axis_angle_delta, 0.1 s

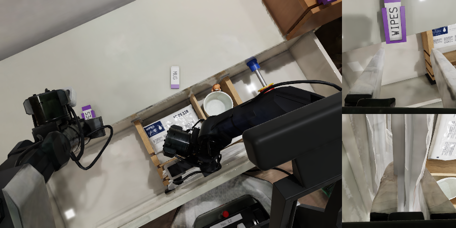R 241 33 -31, -2 -1 -100, 100 9 -2, 21. L 417 270 93, 25 -15 -96, -17 -98 11, 56. Camera 251 119 762, 17 -7 -98, -40 -92 0

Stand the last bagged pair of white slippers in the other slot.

right position: 0.5 0.2 0.0; rotation: 0.36 -0.60 -0.71 1.1; gripper: 0.0
left position: 0.7 -0.1 -0.5; rotation: 0.73 -0.61 0.31 3.4; gripper: 5.6
